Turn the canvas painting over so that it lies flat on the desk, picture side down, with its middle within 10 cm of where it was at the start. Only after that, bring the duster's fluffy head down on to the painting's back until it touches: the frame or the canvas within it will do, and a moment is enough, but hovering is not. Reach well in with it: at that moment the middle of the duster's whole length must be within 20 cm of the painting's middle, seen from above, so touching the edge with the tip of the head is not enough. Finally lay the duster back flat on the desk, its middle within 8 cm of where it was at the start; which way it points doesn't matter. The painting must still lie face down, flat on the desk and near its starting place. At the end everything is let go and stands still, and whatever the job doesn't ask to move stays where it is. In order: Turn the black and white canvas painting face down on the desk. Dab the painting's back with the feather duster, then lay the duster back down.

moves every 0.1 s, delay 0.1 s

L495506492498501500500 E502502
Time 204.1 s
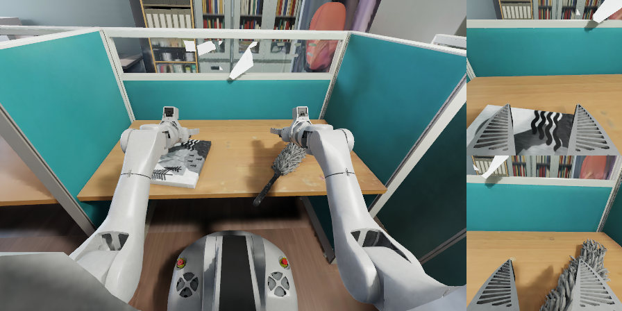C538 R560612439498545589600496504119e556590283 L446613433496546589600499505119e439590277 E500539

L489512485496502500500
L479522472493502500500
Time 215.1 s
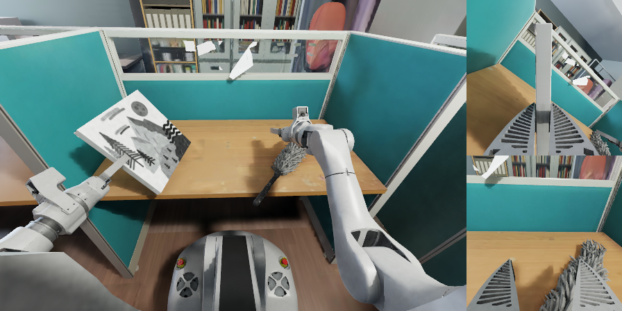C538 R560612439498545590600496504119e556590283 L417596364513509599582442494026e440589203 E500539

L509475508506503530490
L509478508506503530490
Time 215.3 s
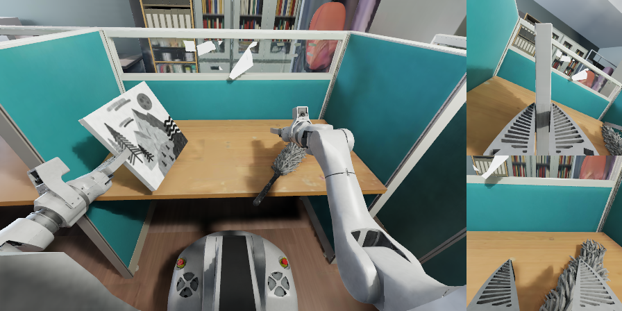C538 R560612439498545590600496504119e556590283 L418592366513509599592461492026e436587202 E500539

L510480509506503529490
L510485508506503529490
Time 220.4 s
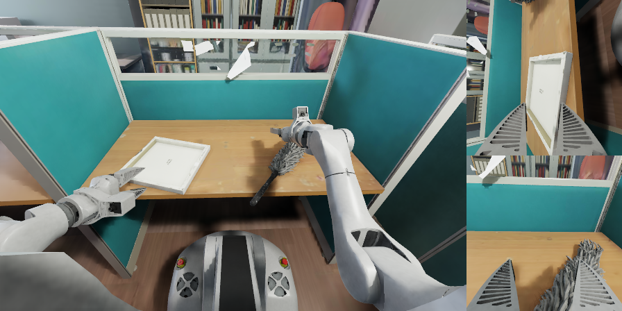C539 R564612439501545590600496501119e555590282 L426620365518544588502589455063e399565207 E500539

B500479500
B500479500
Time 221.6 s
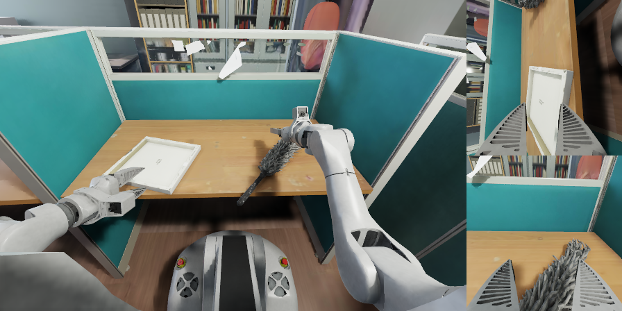C538 R562613440500545590600496502119e554591283 L424621365518544588502589455063e398566207 E500539

hold
R502490496501500500500 L512499502499499496500
R504479492503500500500 L525499503498498491500
R508462486506500501500 L543497507497497484500
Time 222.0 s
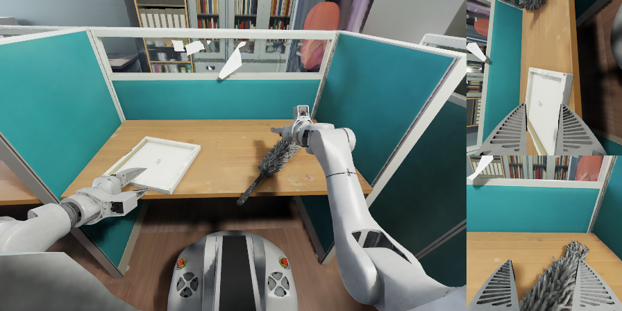C538 R562609439500543590600496502119e554591282 L430621365520544588507588454063e400568208 E500539

R511452481507500502500 L555495510496496479500
R512445478508500501500 L562493512496495476500
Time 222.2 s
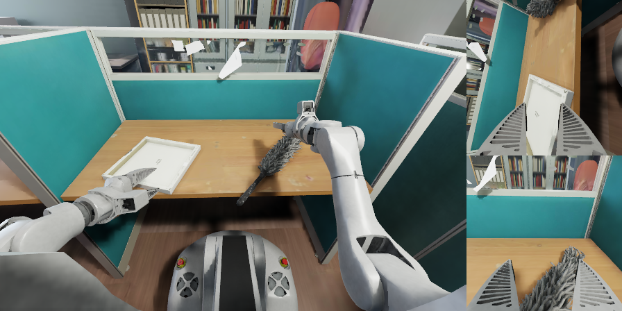C538 R564599435500538593600498501119e555592280 L441622366524544587521585451063e403573210 E500539

R512443477508500501500 L564492513496495475500
R510451480507499501500 L565494513495495474500
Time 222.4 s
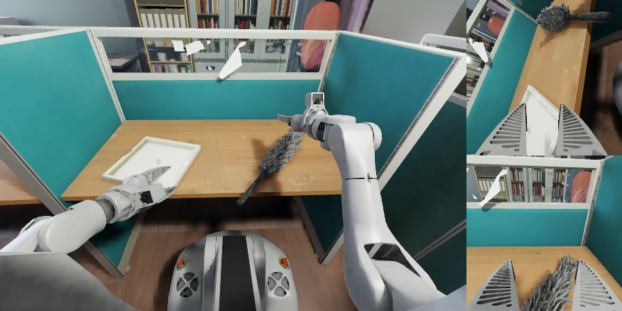C538 R567587431499532595600498501119e556593278 L455621368530542586537578449063e408580213 E500539

R508459483506499501500 L566495513494495474500
R506472489504500501500 L565497512493495474496
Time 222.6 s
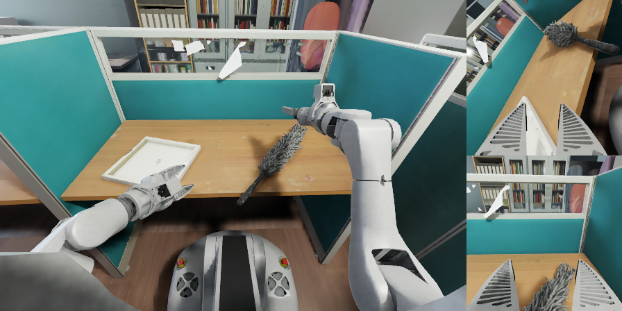C538 R568580428499529596600499502119e557594277 L466621370533540585548570448063e413584216 E500539

R504480492503500501500 L565498512492495474500
R502491496 L565502513491496475500
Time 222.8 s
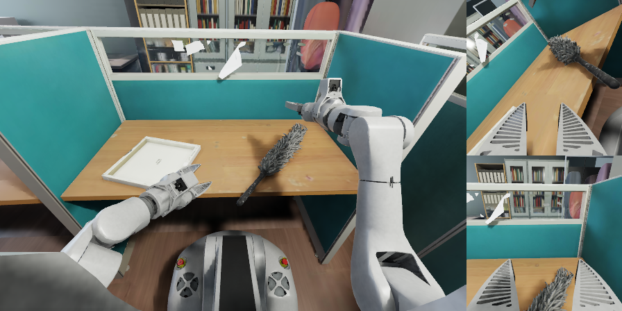C538 R569574426499526597600499502119e558594277 L483621372540537584565554446060e423591220 E500539

R501498499 L566504513490496475500
L565505512490497475500
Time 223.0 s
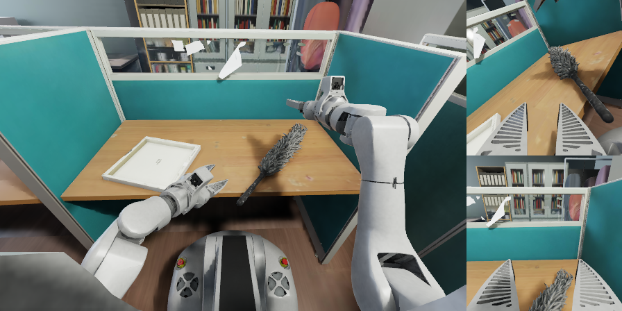C538 R569573425498526597600499502119e558594277 L497622374544535582574538444060e431595224 E500539

L564505511490497475500
L555506510491498479500
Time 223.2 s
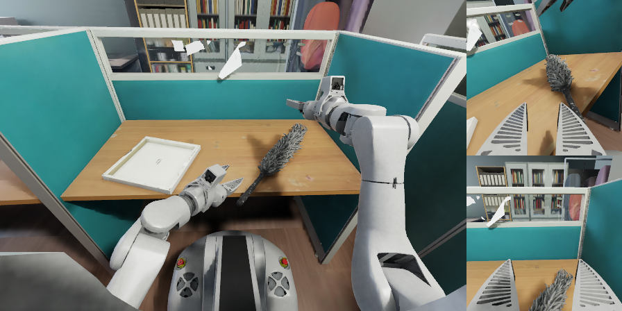C538 R569574425498526597600499502119e558594277 L510623376549532581580521444060e440598227 E500539

L548505509492498482500
L534503507494499488500
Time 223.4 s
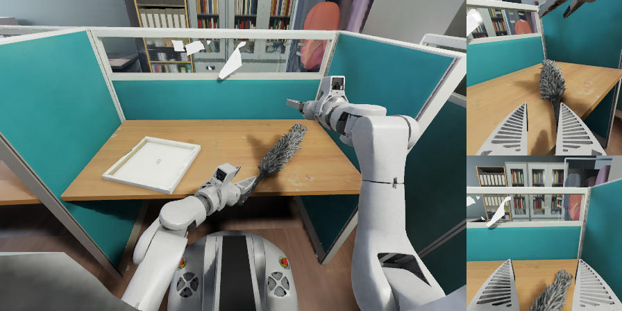C538 R569573425498526597600500502119e558594277 L518624377551531580582510444060e445599229 E500539

L525501504496500491500
L512500502498500496500
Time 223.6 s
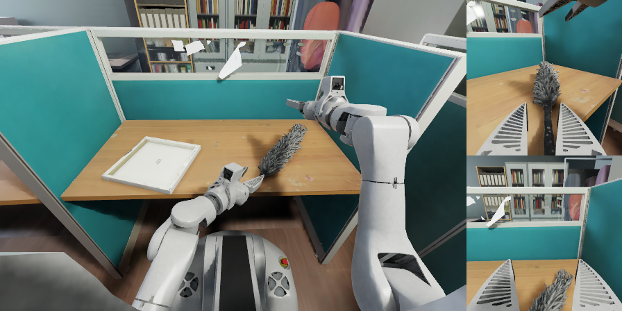C538 R569574425498526597600500502119e558594277 L525624378554529579583500444060e450599231 E500539

L506499501
L502498501
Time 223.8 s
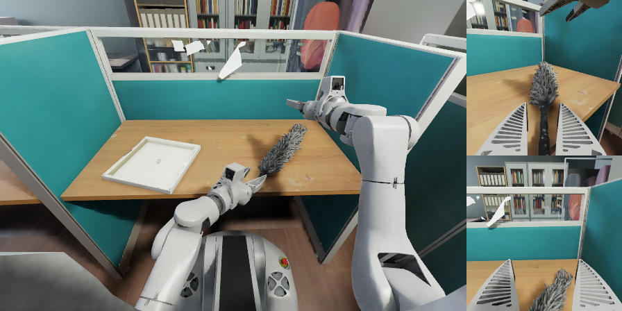C538 R569574425498526597600500502119e558594277 L526624379554529579583499444060e450599232 E500539

hold
hold
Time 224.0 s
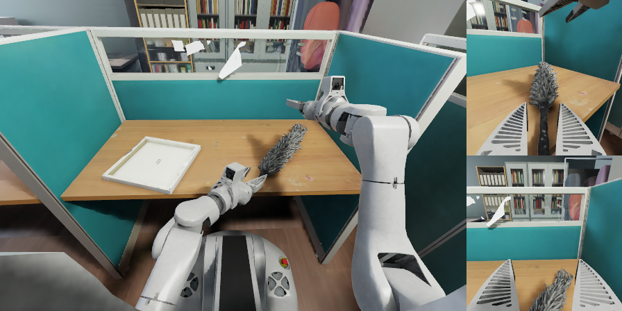C538 R569574425498526597600500502119e558594277 L526624379554529579583499444060e450599232 E500539

hold
hold
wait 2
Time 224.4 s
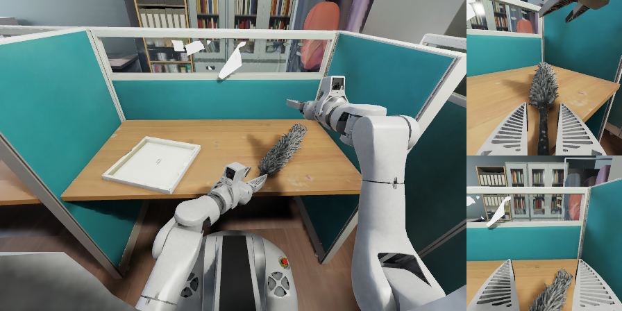C538 R569574425498526597600500502119e558594277 L526624379554529579583499444060e451599232 E500539

L504507505
L508514509
L511519513501501499495
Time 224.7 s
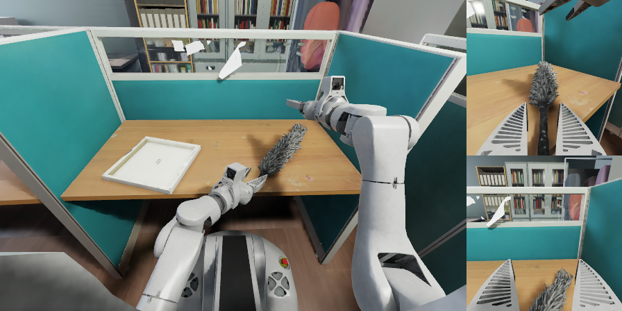C538 R569574425498526597600500502119e558594277 L527627380554530579583499444060e451600234 E500539

L513519515501502499495e494502523
L509518513501501499492e492502520
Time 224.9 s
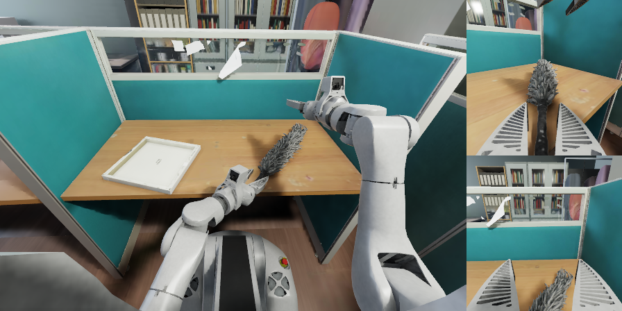C538 R569574425498526597600500502119e558594277 L530632383555529578582498443055e450600237 E500539

L505515509501501500495
L503513505500501500493
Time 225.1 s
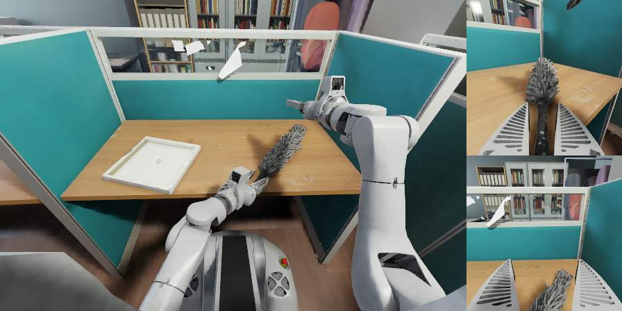C538 R569574425498526597600500502119e558594277 L531635385555529578582499443050e449600241 E500539

L503510504
L501506503501500499460
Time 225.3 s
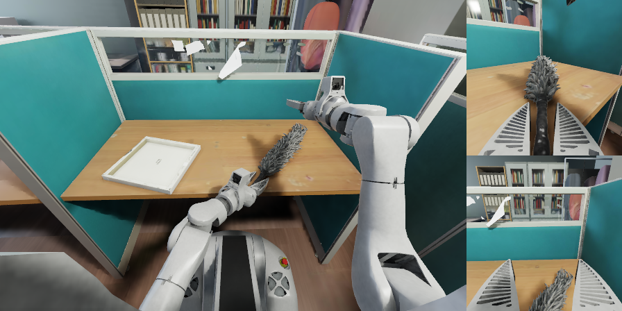C538 R569574425498526597600500502119e558594277 L532637385556529578582499442045e449600242 E500539

L500501501501500499460
L499500501500499500474
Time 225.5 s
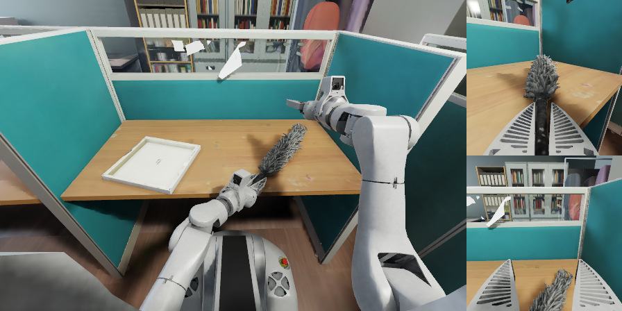C538 R569574425498526597600500502119e558594277 L532638386556529578581499442009e449600242 E500539

L498499501500499500492
L499500500500500500492
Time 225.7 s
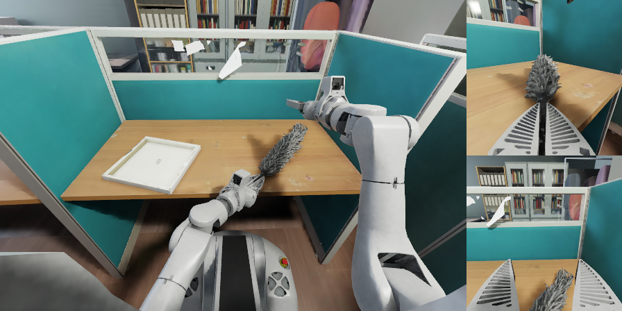C538 R569574425498526597600500502119e558594277 L532637386555529578582499443009e449600242 E500539

L500500499500500500492
hold
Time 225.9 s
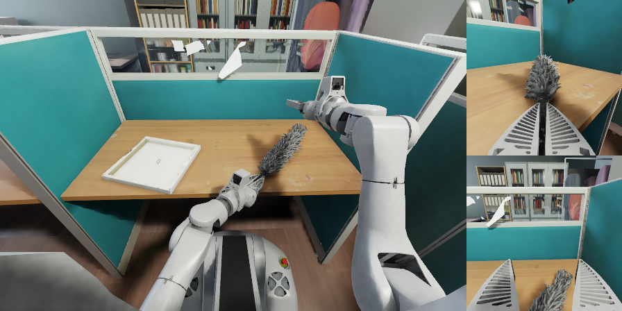C538 R569574425498526597600500502119e558594277 L532637386555529578582499443009e449600242 E500539

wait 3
L497489500
L493479499
L487463497501499499492
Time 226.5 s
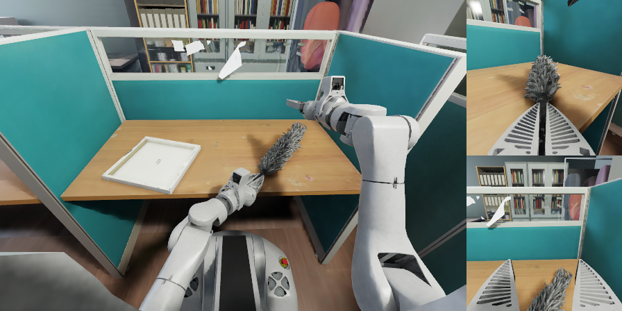C538 R569574425498526597600500502119e558594277 L531633386555528578582499443009e449600241 E500539

L482453495
L465456491500496500492
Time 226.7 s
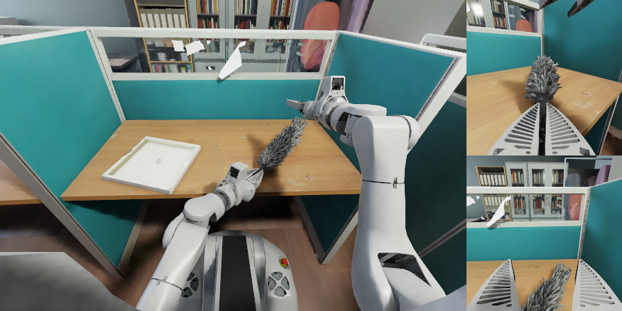C538 R569574425498526597600500502119e558594277 L528623385555527579582498443009e449600238 E500539

L451463488500495500492
L441480484500494500492e478495470
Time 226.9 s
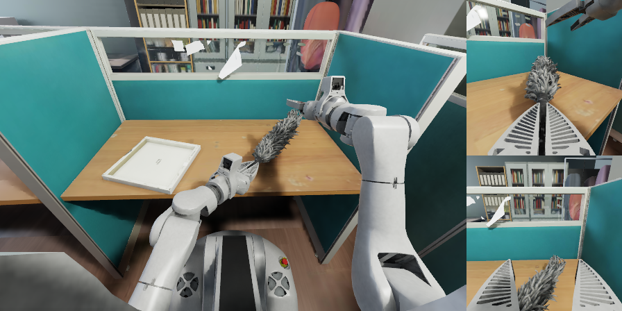C538 R569574425498526597600500502119e558594277 L518615383552527581584499447009e446599234 E500539

L438491483500494500492e476492467
L436499481499494501492
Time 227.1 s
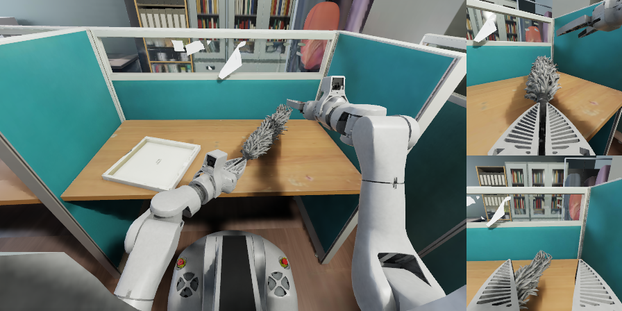C538 R569574425498526597600500502119e558594277 L505612380548526584587499451009e443598227 E500539

L439499480498495500492
L440499481499495500492
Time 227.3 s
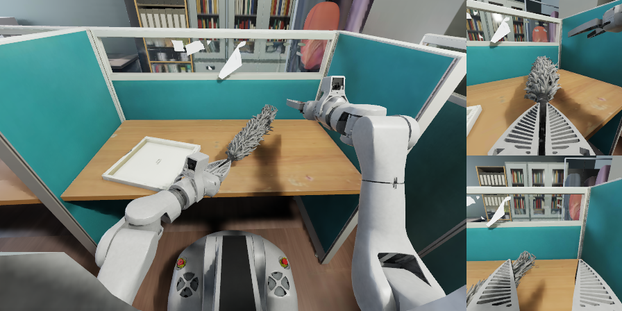C538 R569574425498526597600500502119e558594277 L492612376544527586589499454009e439596221 E500539

L439500481499494500492
L439498481500494500492
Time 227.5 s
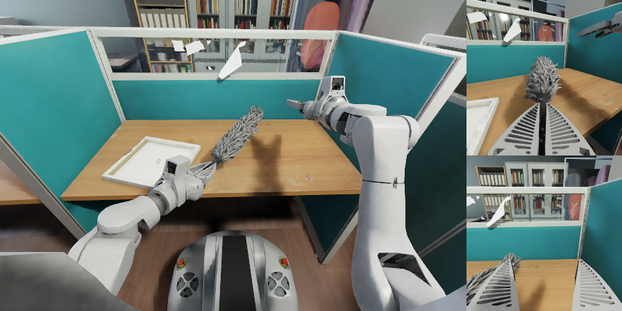C538 R569574425498526597600500502119e558594277 L479612373540528587591499458009e437594214 E500539

L440497482500494499492
L440496483500494499492
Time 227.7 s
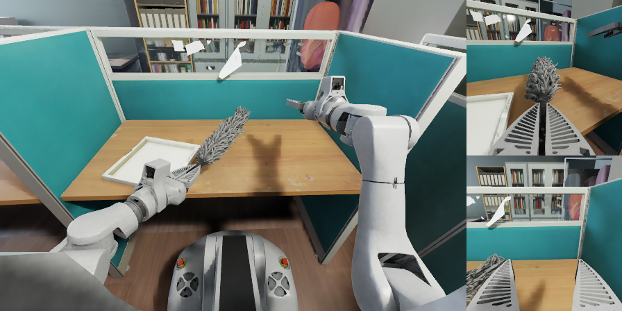C538 R569574425498526597600500502119e558594277 L469612370537528589592499462009e436592210 E500539

L440496483500494500492
L440496483500495500492
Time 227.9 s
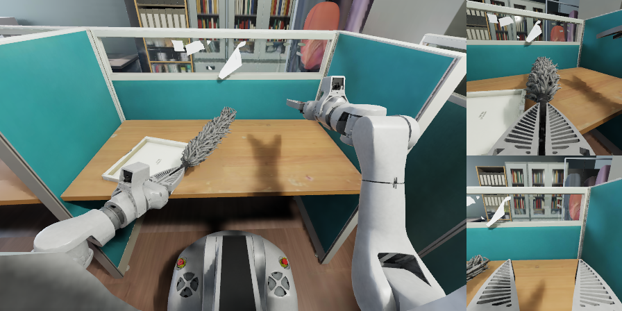C538 R569574425498526597600500502119e558594277 L453611365532528590594499467009e435589205 E500539

L440496483500495499492
L441499484500494500492
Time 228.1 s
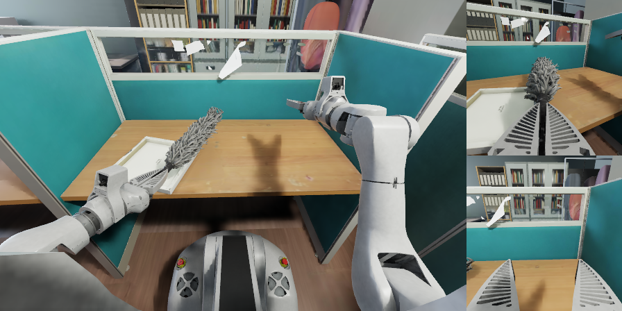C538 R569574425498526597600500502119e558594277 L440610362529528592596499471009e434587201 E500539

L443501485500494500492
L450510487499495499492
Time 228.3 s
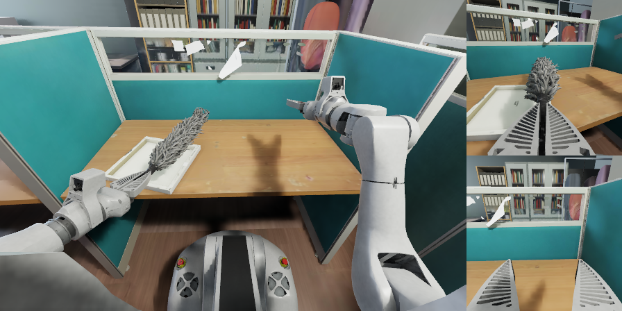C538 R569574425498526597600500502119e558594277 L428610359524528593597499475009e434585199 E500539

L457519489499496499492
L473528494499498500492
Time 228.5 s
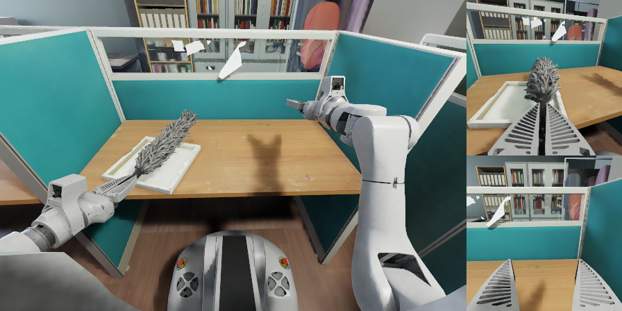C538 R569574425498526597600500502119e558594277 L419614356521530593598498478009e433584199 E500539

L486532497499499501492
L495529499498500501492
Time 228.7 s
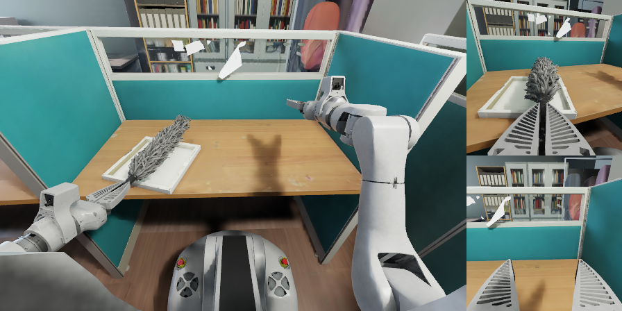C538 R569574425498526597600500502119e558594277 L416621355520531593598499479009e433585199 E500539

L498524501498501501492
L500518502498501501492
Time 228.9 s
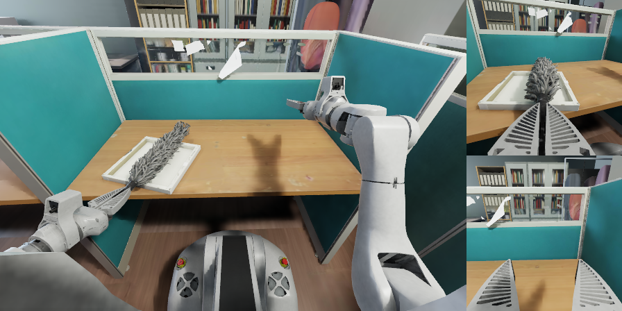C538 R569574425498526597600500502119e558594277 L416626355520532592598499479009e432585200 E500539

L500516501
L500510500
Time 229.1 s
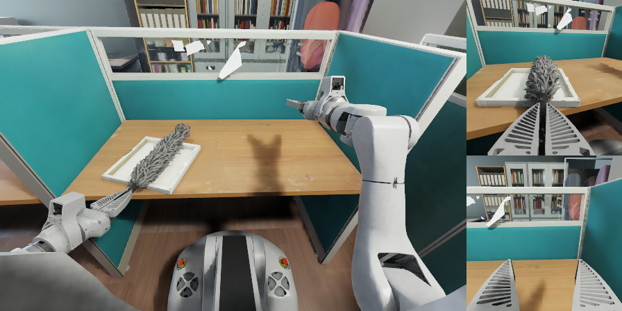C538 R569574425498526597600500502119e558594277 L416629355521533592598499478009e432585200 E500539

L499505500
hold
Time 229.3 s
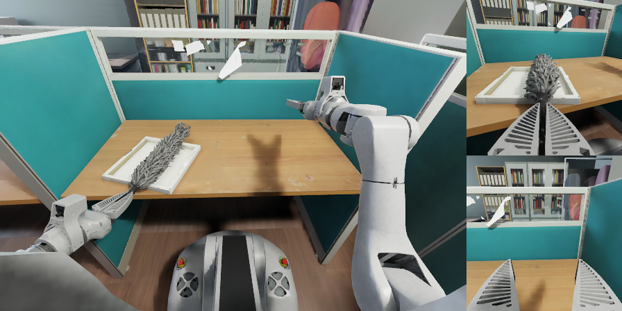C538 R569574425498526597600500502119e558594277 L416629355521533592598499478009e432585201 E500539

hold
hold
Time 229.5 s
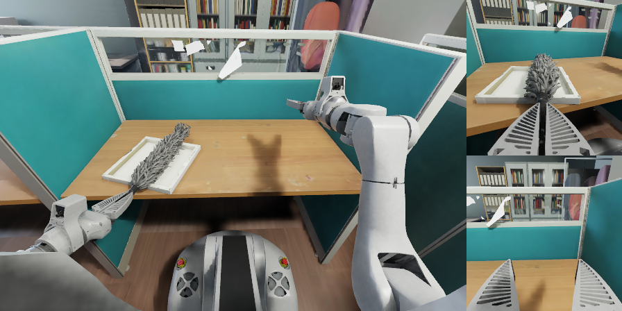C538 R569574425498526597600500502119e558594277 L416630355521533592598499478009e432585201 E500539

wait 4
L501487501501500499492
L501475501502500499492
L508457502503500499492
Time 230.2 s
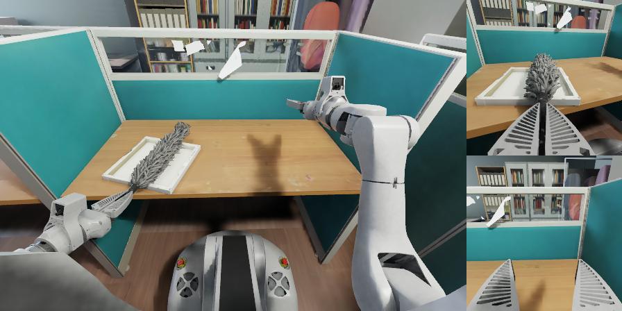C538 R569574425498526597600500502119e558594277 L416625356521532592598499478009e432585200 E500539

L517447503503501498492
L540461509503503498492
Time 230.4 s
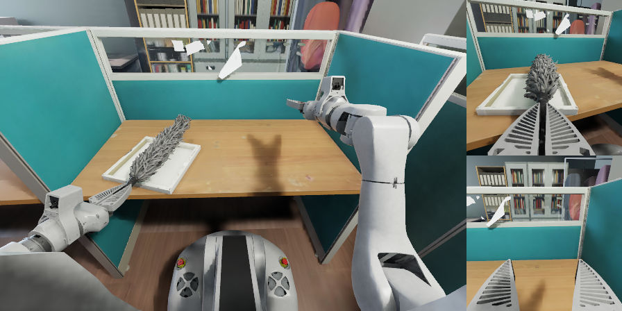C538 R569574425498526597600500502119e558594277 L418618356522530593597499478008e432585200 E500539

L558480513502505499492
L566494515500506499492
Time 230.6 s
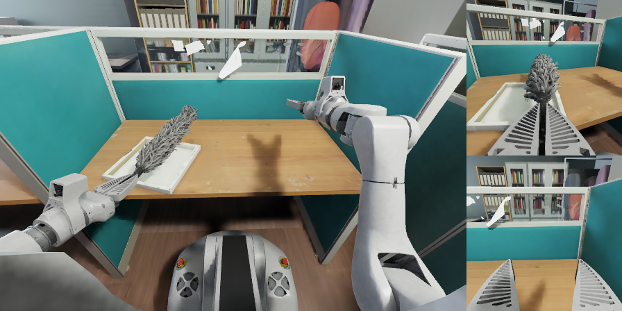C538 R569574425498526597600500502119e558594277 L431610359526528592596499473008e433585200 E500539

L564499516500506500492
L565501516500506500492
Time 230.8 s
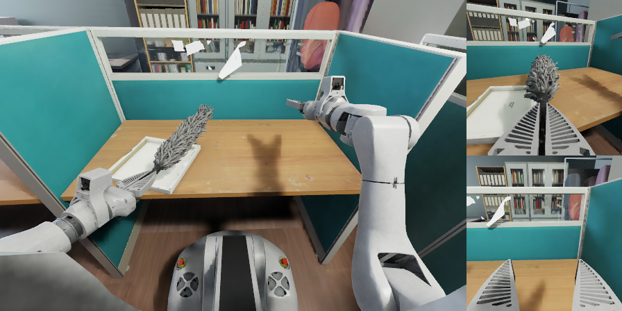C538 R569574425498526597600500502119e558594277 L445611363530528591595499469008e435587202 E500539

L565501517500506499492
L564501517500506499492
